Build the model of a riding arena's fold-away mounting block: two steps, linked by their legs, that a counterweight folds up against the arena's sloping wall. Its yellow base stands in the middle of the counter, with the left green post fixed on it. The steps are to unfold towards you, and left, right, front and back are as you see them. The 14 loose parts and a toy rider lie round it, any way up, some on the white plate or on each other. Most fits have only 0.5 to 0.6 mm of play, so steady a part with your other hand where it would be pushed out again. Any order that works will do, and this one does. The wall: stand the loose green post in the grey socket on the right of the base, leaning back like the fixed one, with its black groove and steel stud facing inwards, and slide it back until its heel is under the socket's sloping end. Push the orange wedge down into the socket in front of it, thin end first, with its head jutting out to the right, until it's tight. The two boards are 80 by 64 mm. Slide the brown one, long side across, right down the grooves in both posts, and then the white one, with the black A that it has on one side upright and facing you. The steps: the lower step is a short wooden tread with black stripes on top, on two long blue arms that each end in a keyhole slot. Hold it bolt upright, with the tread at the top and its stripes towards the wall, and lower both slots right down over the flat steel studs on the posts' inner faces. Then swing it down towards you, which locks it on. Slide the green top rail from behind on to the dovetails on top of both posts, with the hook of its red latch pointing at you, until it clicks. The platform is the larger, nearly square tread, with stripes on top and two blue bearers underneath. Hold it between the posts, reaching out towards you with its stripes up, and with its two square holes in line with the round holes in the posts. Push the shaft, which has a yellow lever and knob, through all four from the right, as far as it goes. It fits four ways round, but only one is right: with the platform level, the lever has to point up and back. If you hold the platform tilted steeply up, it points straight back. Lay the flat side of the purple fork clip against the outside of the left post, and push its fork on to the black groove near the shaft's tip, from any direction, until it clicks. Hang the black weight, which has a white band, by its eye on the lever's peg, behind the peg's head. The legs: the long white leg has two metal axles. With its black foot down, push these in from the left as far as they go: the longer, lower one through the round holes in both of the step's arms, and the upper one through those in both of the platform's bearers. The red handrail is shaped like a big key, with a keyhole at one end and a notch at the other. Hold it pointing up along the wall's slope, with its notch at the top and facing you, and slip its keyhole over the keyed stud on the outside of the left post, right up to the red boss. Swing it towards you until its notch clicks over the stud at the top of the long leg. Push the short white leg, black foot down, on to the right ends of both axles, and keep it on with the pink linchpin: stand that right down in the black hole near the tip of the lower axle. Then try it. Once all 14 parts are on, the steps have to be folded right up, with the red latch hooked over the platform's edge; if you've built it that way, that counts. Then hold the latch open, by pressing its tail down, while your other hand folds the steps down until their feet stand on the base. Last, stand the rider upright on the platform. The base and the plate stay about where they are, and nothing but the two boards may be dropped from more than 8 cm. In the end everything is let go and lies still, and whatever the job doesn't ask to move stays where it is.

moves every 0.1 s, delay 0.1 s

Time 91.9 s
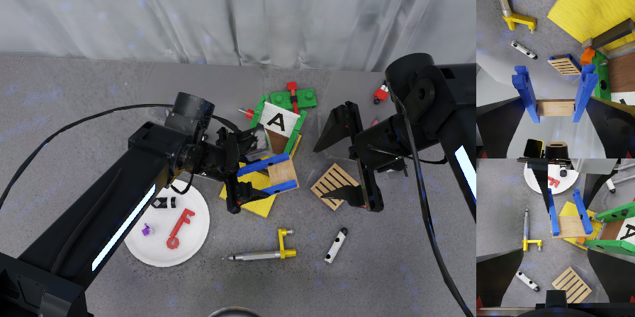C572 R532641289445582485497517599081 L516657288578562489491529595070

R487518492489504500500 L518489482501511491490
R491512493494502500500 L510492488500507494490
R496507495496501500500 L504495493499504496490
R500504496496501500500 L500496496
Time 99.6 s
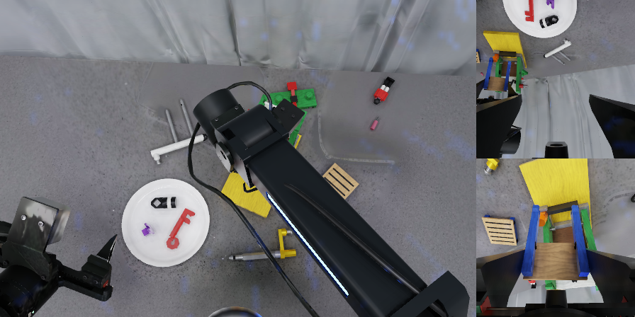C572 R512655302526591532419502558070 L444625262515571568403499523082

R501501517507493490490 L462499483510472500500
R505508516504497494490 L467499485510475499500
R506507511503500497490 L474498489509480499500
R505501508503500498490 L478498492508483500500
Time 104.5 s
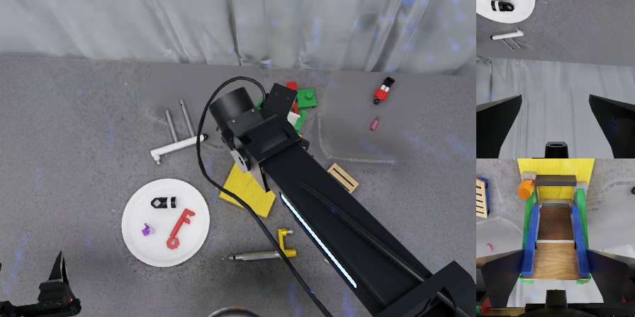C572 R515660312519587546408500540070 L430625254488560579401499485082

R500501501
R500503500
R500504500
R499505500
R499506500
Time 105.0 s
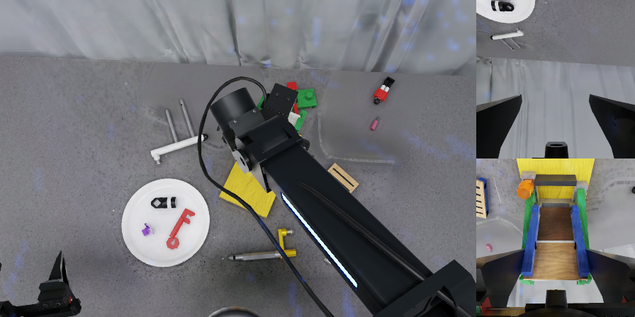C572 R515660313519587546408499540070 L430625254488560579401499485082

R499508499
R499509499
R499509499
R499510499
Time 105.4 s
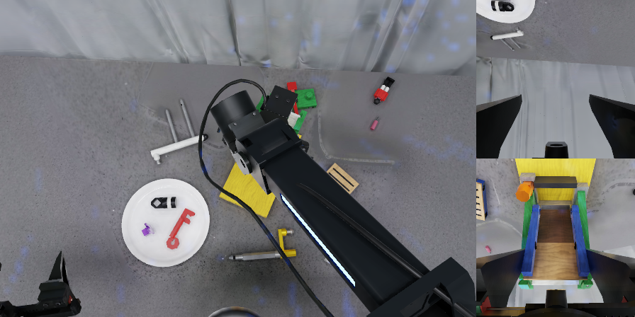C572 R515662313519586547408499539070 L430625254488560579401499485082

R498511498
R498510498
R498509498
R498506498
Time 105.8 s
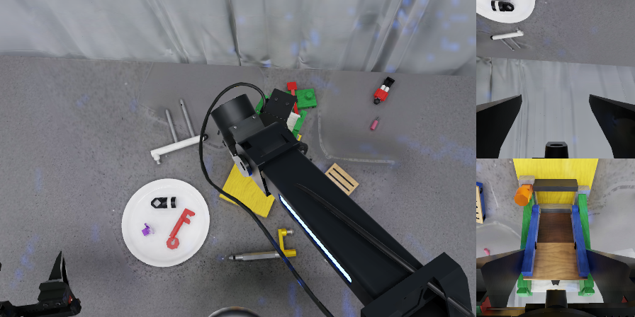C572 R515665313519586547408499539070 L430625254488560579401499485082

R498505498
R498505498
R498505498
R498505498
R498505498
R498504498
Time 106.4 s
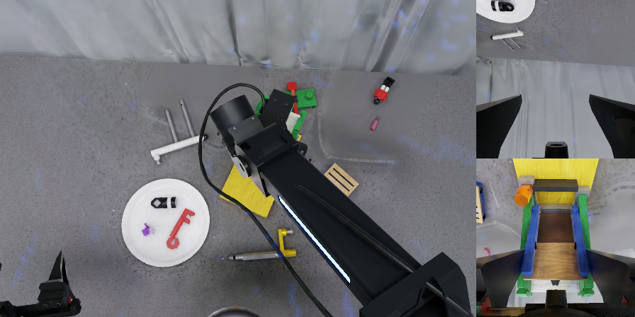C572 R515665313520586547408499539070 L430625254488560579401499485082

R499504498
R499504498
R497502496500500501508
R496501493
R494502488
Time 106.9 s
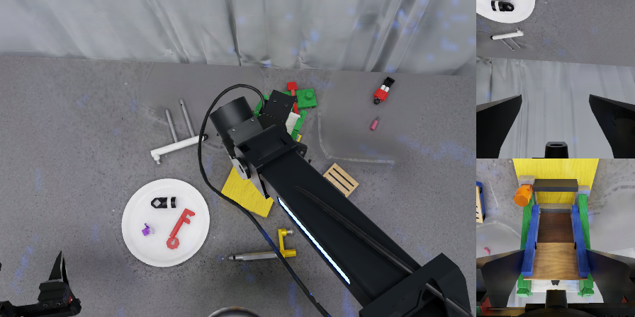C572 R515665312520585548408499540070 L430625254488560579401499485082

R492503485
R491505483497500501500
R491506484
R491507484
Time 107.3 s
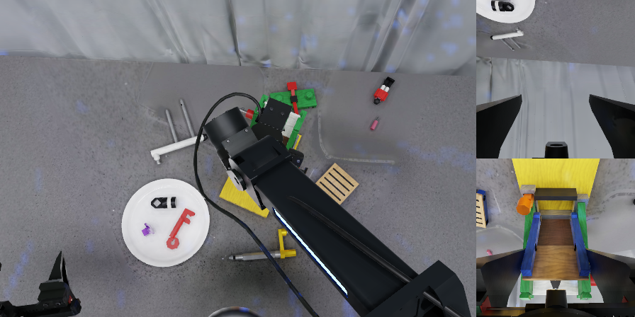C572 R513666308521585548408500540070 L430625254488560579401499485082

R491508484
R492508485
R493508487
R494508488
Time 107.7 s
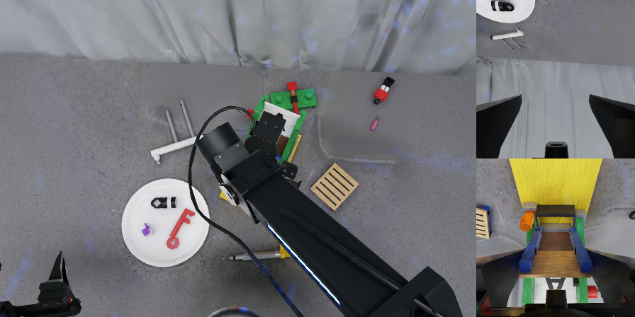C572 R511669303520586547408500540070 L430625254488560579401499485082

R494508490
R495507492
R495507492
R495509492
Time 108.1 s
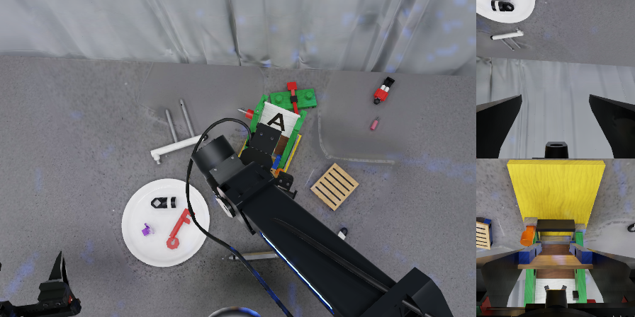C572 R509673299520586547408500540070 L430625254488560579401499485082

R495510492
R496510493
R496510494
R496510496
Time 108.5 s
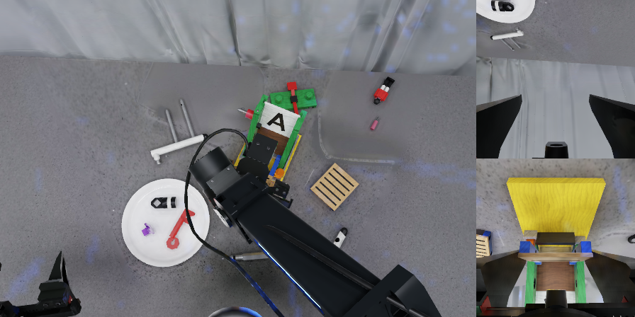C572 R508677297520586547408499540070 L430625254488560579401499485082

R497511496
R498506497
R498505498
R498506499
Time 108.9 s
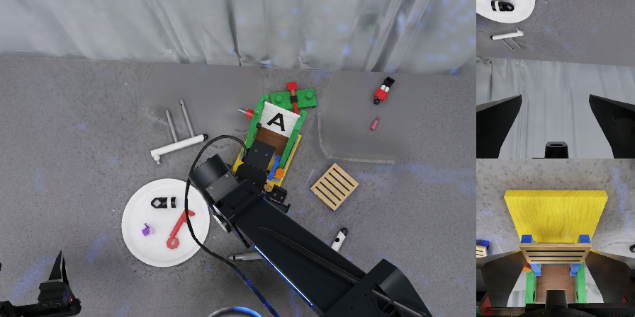C572 R508681296520586547408499540070 L430625254488560579401499485082

R498507498
R498506499
R498506499
R498506499
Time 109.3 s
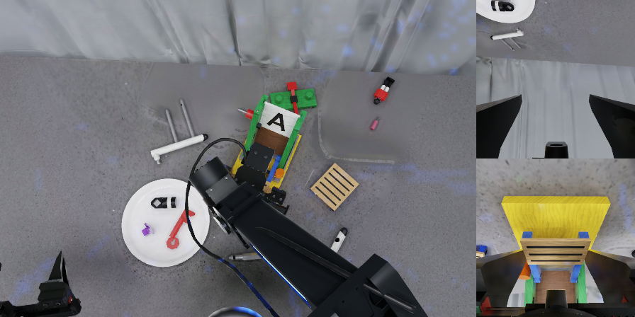C572 R508684295520586547408499540070 L430625254488560579401499485082

R499505499
R498504499
R499503499
R499503499
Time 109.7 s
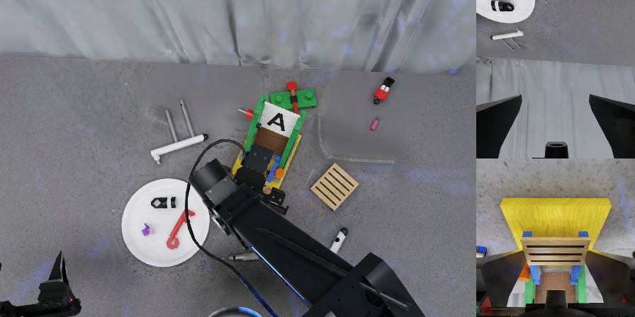C572 R508684295520586547408500540070 L430625254488560579401499485082

R499503499
R498503499
R499503499
R499503499
R499503499
R498503499499499501514
R499503499499499501513
R500500500500499500508
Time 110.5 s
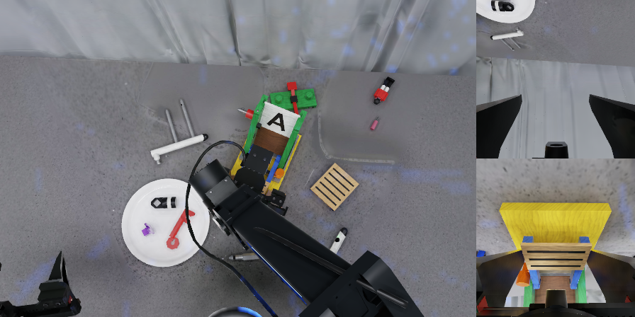C572 R507687294519587546408500539081 L430625254488560579401499485082

R500496503
R500496502
R500497501
R501498501
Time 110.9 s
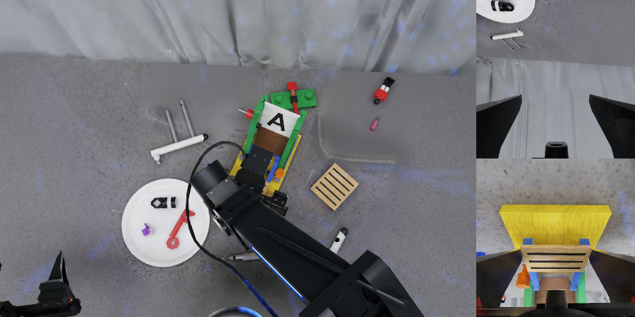C572 R507686295519587546408499539082 L430625254488560579401499485082

hold
R499491496
R497483491
R495480489
R496483489
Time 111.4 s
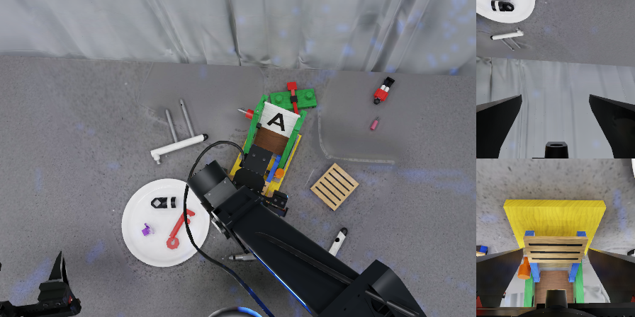C572 R506680293518586548408498538082 L430625254488560579401499485082

R499491493
R500497496
R501501498
hold
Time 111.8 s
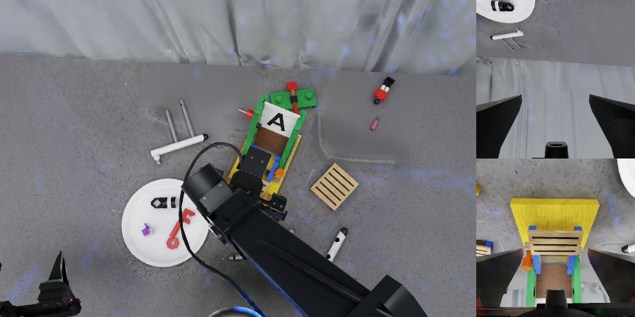C572 R506678291519586547408499538082 L430625254488560579401499485082

hold
R512495504500501499460
R524491509500501497460
R539485515500502495472
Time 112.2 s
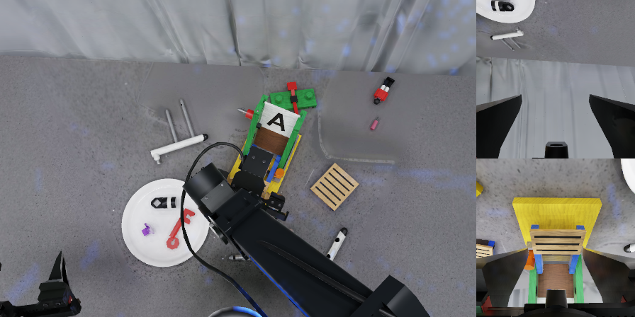C572 R511676294521586547409500540046 L430625254488560579401499485082

R546482517500502494491
R554479517499502493500
R560478518498502492500
R563477517496502493500
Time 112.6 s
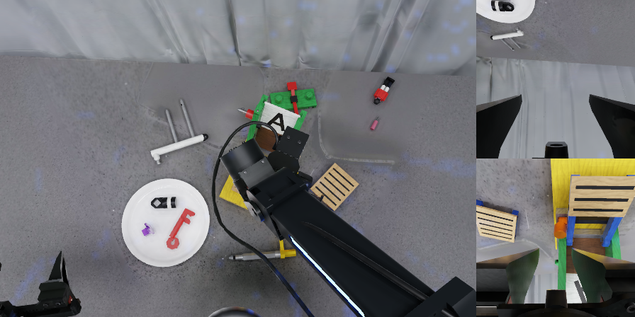C572 R529669301529584546410507544041 L430625254488560579401499485082

R563477516495502494500
R561476518493501497500
R559478519491500499500
R552485527490496504500
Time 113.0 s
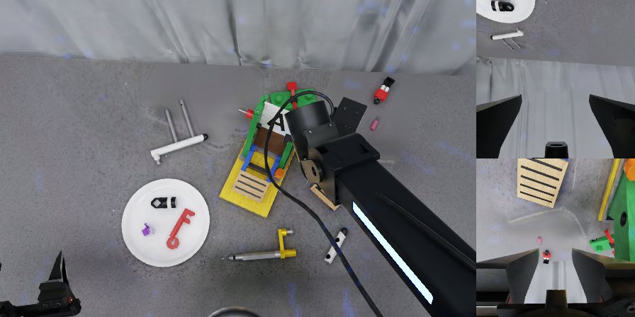C572 R553659309536585539413515547041 L430625254488560579401499485082

R545493534489491507500
R520510544493483510500
R498522551497476512500
R473533551501471511500
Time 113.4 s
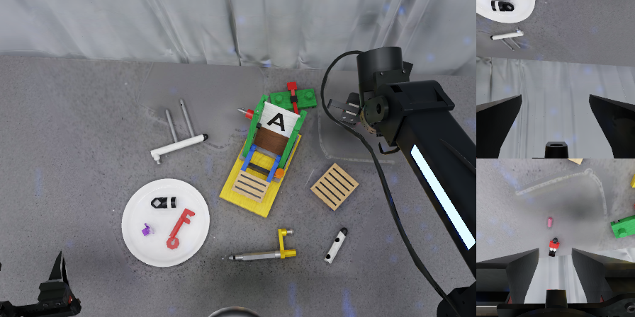C572 R564661326522591535406510533041 L430625254488560579401499485082

R461534548505470509500
R458531541508472506500
R457528536510474505500
R463524529509479503500
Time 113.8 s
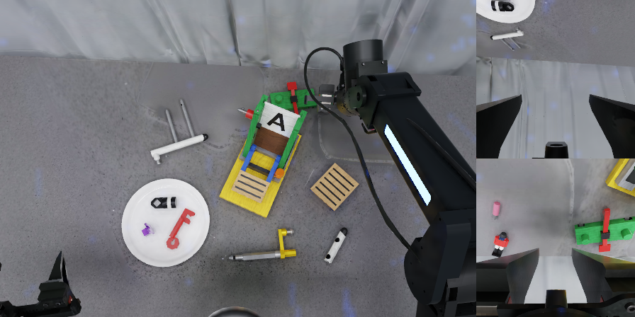C572 R551674340502590544400502501041 L430625254488560579401499485082

R468520525508483503500
R480518519506490502500
R488517516504495502500
R494510510502497502500
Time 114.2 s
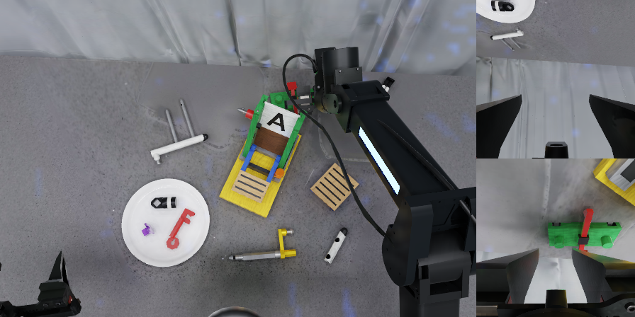C572 R543682346495587550401501488041 L430625254488560579401499485082

R495503506501498502500
R496499503
R496500502
R496501501
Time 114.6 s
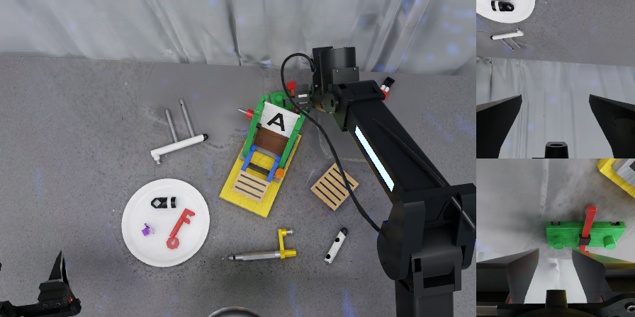C572 R543683347494586550401501487041 L430625254488560579401499485082

R496501501
R497501501
R498500501
hold
